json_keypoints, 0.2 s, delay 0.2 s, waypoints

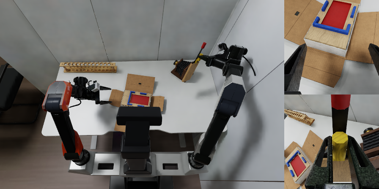R 501 -340 314, 66 69 -30, 56 -72 -41, 17. L 336 183 138, 16 -93 -35, -99 -17 0, 84. Camera -114 -35 986, 48 2 -88, 2 -100 -1
{"right": {"points": [422.5, -422.7, 350.1, 490.9, -326.5, 321.5, 511.5, -352.8, 306.2]}, "left": {"points": [317.4, 294.3, 179.6, 284.7, 174.6, 138.3, 387.4, 191.9, 138.0]}}

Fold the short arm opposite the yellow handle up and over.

{"right": {"points": [351.8, -377.9, 376.2, 421.8, -292.5, 328.1, 424.7, -305.6, 313.3]}, "left": {"points": [318.4, 294.3, 180.0, 284.3, 174.9, 138.3, 387.8, 191.6, 137.9]}}
